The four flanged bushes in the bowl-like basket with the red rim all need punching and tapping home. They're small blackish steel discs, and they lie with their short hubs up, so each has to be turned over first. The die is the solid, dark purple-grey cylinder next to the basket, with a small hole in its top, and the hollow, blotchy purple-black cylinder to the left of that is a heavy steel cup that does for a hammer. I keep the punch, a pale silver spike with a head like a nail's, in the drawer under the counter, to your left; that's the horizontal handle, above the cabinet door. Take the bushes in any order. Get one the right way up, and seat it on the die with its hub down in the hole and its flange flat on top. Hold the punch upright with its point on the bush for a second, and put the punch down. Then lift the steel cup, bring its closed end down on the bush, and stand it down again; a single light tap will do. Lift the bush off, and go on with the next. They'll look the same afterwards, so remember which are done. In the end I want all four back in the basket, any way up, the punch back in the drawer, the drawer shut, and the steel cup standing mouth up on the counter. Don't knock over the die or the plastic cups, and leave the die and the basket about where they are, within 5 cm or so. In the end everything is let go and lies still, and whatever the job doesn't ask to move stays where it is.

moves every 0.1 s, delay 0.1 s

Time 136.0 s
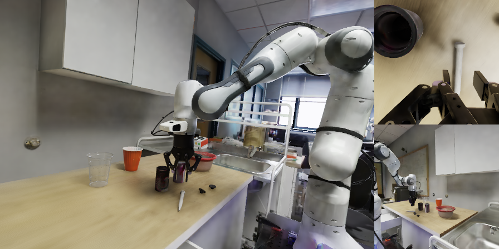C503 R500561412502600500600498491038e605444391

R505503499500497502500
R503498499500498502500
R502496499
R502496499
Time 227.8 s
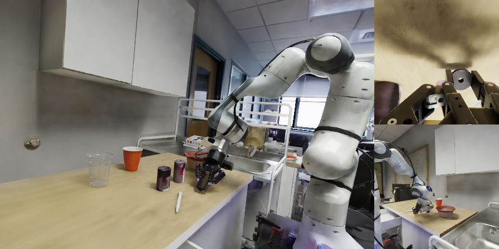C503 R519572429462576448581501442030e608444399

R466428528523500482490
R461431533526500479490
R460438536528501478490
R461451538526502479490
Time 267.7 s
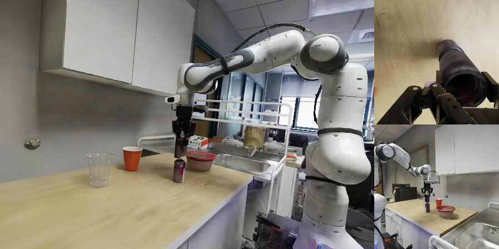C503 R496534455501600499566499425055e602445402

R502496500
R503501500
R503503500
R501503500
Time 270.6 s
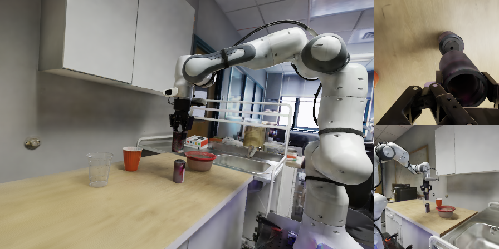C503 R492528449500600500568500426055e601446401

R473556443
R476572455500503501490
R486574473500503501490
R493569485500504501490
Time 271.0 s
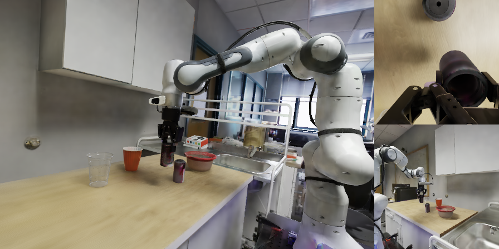C503 R483542432502600500569499427055e595447400

R499553494500504502490
R502539497500504502490
R503526497500503503490
R503519497499503503490
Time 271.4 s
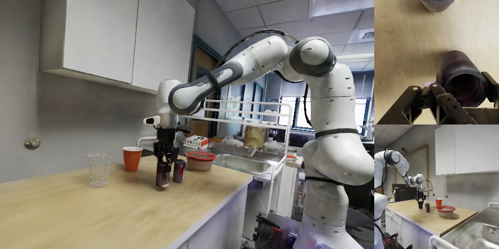C503 R481559430502600500568499427055e588449401

R504516497499503502490
R504515497499503502490
R504511497499503502490
R504509496499503502490
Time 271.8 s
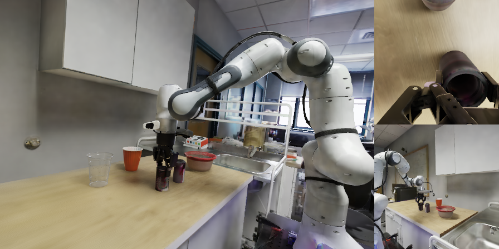C503 R481563430502600500568499427055e587450401

R505509496499503502490
R505509496499503502490
R506509496499503501490
R506509496499503501490
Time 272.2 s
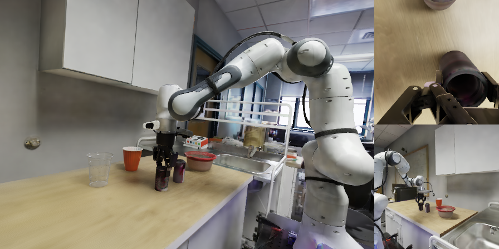C503 R481563430501600501568500427055e587450401

R507509496499503501490
R507509496
R506509496
R506509496
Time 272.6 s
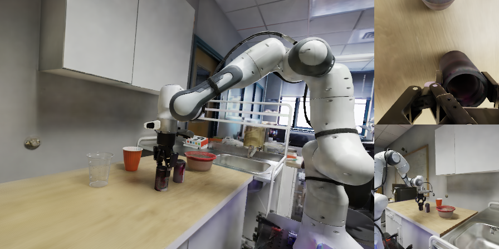C503 R481563430499600501567501425055e588450401

R505509496499500499519
R505509496499500498519
R505499496499500498519
R505487497499500498513
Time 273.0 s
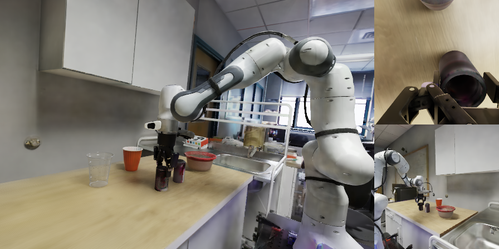C503 R481563430499600501566501425065e588449401

R505467503499505499500
R507450509499509499500
R517445525499526498500
R525447540499541498500
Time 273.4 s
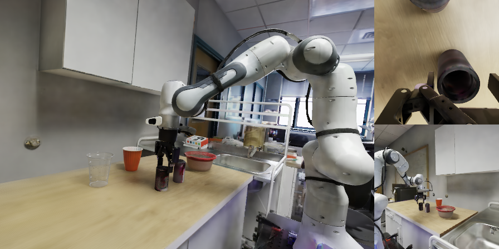C503 R482557430498600501561502421073e591448401

R531459551498551498467
R534470556498555498467
R531483550498551497470
R528492543498547497480
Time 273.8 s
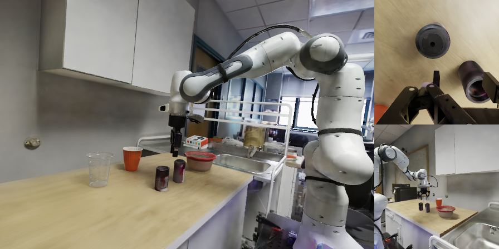C503 R490545445498600501515501401056e599446401

R519507527499533497490
R513519515499521497500
R508523505499510497500
R503523503500505498500
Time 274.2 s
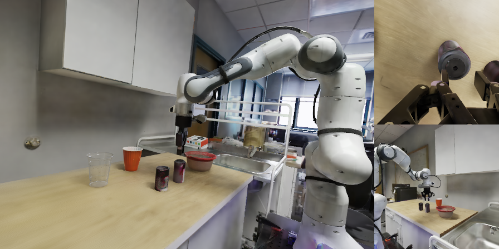C503 R496547454499600500481500402041e600446403

R500516503
R499509504
R499503504
R499501504
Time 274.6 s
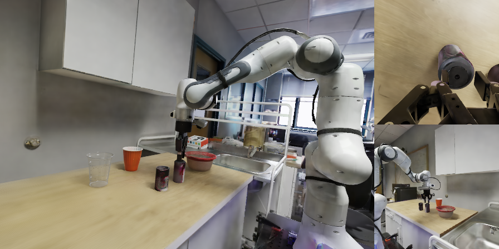C503 R497551454499600500478500402041e599446403

R499500503
R499500503
R499500502
R498499501
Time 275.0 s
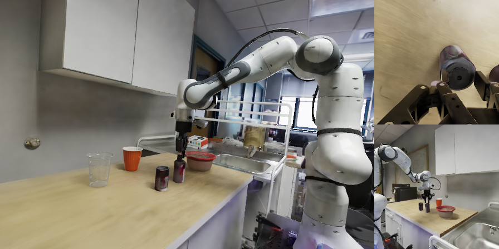C503 R497552455500600500477500403041e598446403

R498499500
hold
hold
hold
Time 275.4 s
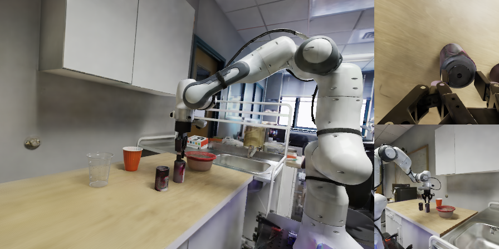C503 R496552455500600500478500403041e598446404

R502499501
R502499500
R502500500
hold
hold
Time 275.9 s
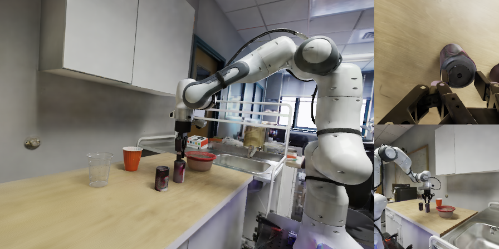C503 R496551455500600500477500403041e598447404

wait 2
R500502501
R499505501
R499507501
R499509501
R498508501
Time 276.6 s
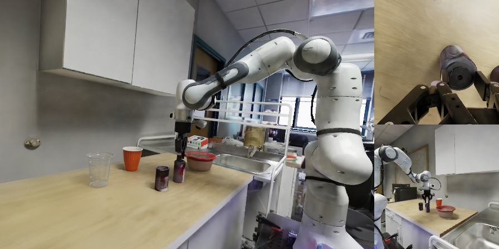C503 R497552455501600500478500403041e597447404

R498507501
R497505502
R497505502
R497505502
R497505502
R497505502
R497505502
R497505502500500502460
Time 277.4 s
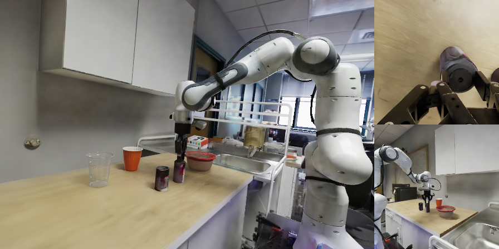C503 R497554455502600500478500403041e596447404

R499504501500500501460
R500505500500500501461
R502505500499500500470
R502497500499500500470
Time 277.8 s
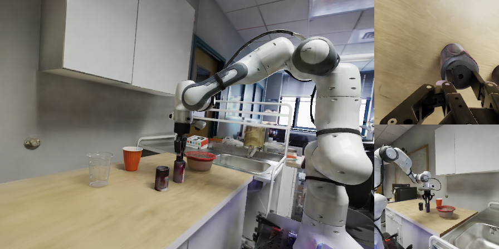C503 R496553455500600500478500403030e596447404

R502488500499500500470
R504476502499497500490
R505465505499494500490
R514461521499478500490
R523460537499463500490
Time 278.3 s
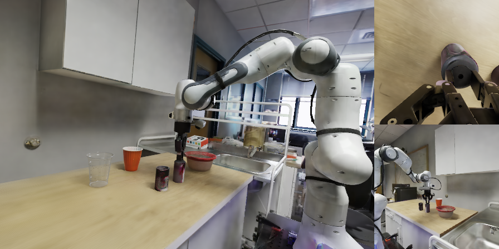C503 R496551456500600500483500402030e597447404

R534469550499451500490
R539480554499446500490
R531486537499458499490
R529492535499456499490
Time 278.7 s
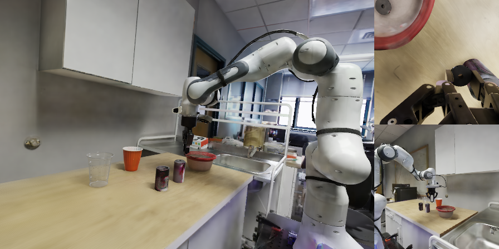C503 R504546472500600501528501404030e599446406

R527497535499452500490
R522497528499461500490
R524504535498459500490
R515502524498470501490
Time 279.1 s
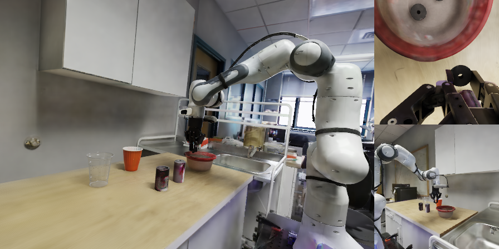C503 R512547483501600501567500425030e600447408

R516507531498463501490
R509503523498472502490
R513514530498465502490
R517523538498458502490
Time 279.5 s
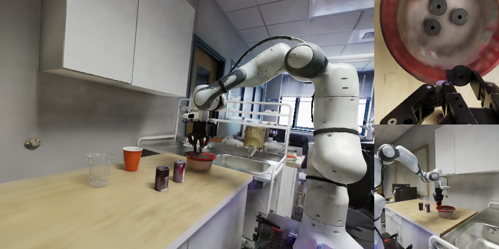C503 R519551492502600501588498453030e598448411

R513535531498466502490
R507544520498479502490
R499542507498490502490
R495536498498495503490
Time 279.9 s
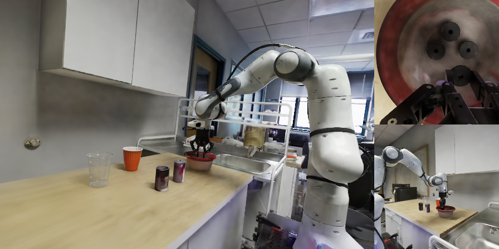C503 R524563502503600501598498482030e593450415

R494525495498498503490
R495516495498499503490
R495509495498499503490
R494506495498500504490
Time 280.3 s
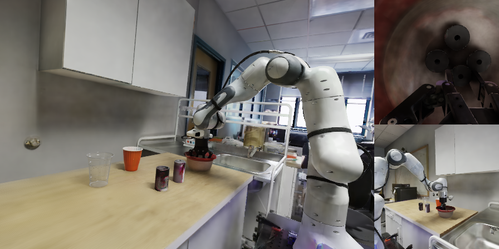C503 R524574502503600501599497485030e589453418

R495505494498500504490
R496505494498500503490
R496505493498500503490
R497505493498500503490
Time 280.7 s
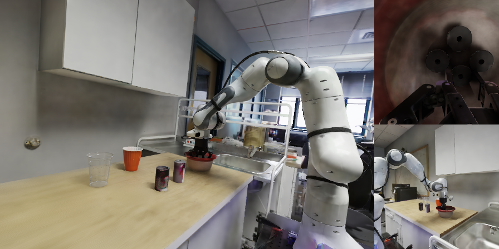C503 R524574503502600502599498486030e588453418

R497505493497500502490
R497505493497501502490
R497505493497501502490
R497504493497501502490
R497504493497501502514
R497504493497501502509
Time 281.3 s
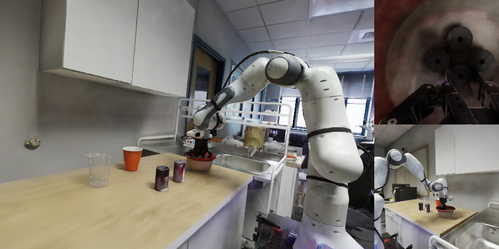C503 R524574503502600502599498486030e588453418

R497493493497501502509
R497479493498500502500
R497450496498500503500
R497424496
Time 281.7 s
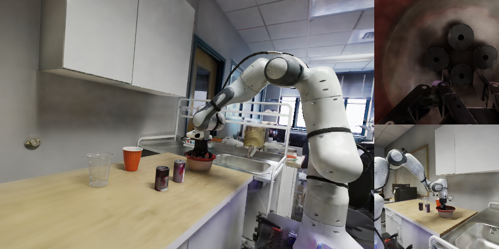C503 R523575502502600501599498486039e589453418

R499405495498500502521
R502396495499500501521
R505405495499501500518
R506418495500502499509
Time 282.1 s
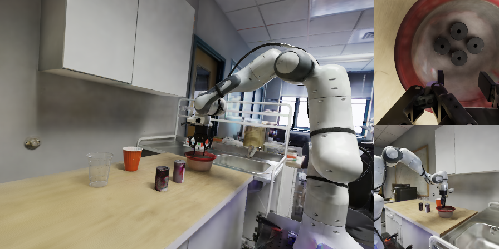C503 R521553502499600500599501487055e595450415

R506440495
R506457496
R505473495
R505481495
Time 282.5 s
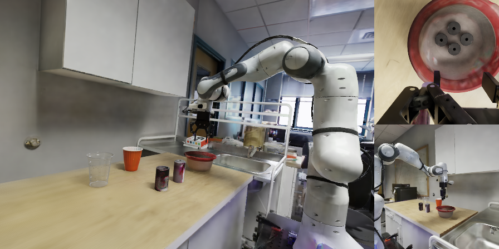C503 R522537502499600500599501487060e600448412

R505485495
R505486495
R505486495
R505486495
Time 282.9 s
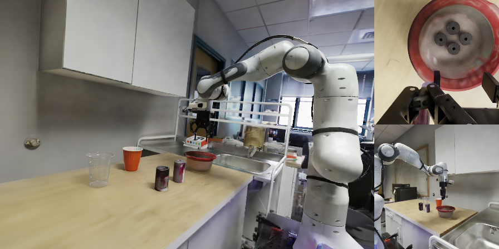C503 R522536502499600500599501486060e600447412

R504487496
R503490497
R502494498
R502499499
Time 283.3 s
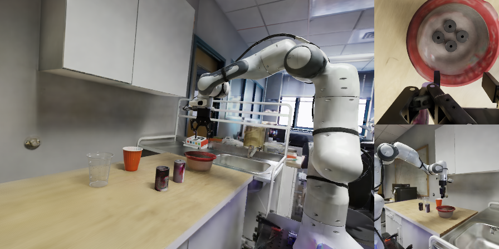C503 R523533501500600500599500485060e601447411

hold
R500503500
R500503500
R500503500
R500503500
R500503500
R500502500
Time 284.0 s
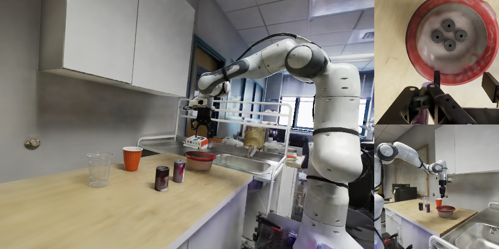C503 R523532501501600500599499485060e601447411

hold
hold
hold
hold
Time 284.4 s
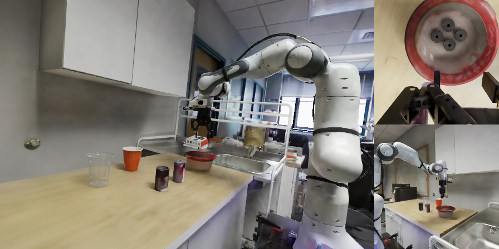C503 R523533501501600500599499485060e601447411

hold
hold
hold
hold
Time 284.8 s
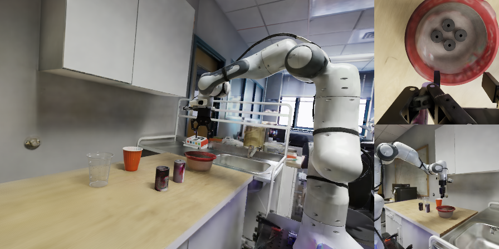C503 R523533501501600500599499485060e601447411

hold
hold
hold
hold
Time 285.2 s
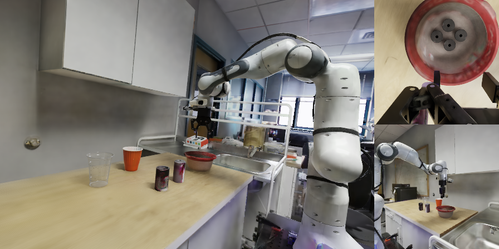C503 R523533501501600500599499485060e601447411

done
